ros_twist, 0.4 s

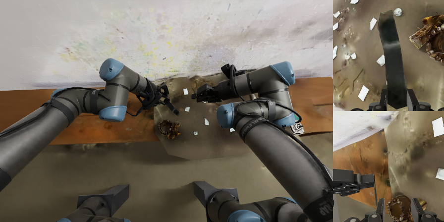R 488 -190 184, 10 70 -71, -10 -70 -71, 39. L 503 -48 131, -3 -57 -82, -51 72 -48, 29. Camera 240 -38 736, 33 -2 -95, -4 -100 1

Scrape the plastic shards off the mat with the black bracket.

right_twist: {linear: {x: 0.000, y: 0.000, z: 0.000}, angular: {x: 0.00, y: 0.00, z: 0.00}}
right_gripper: {position: 0.039}
left_twist: {linear: {x: 0.029, y: -0.108, z: 0.029}, angular: {x: -0.23, y: -0.46, z: -0.72}}
left_gripper: {position: 0.000}
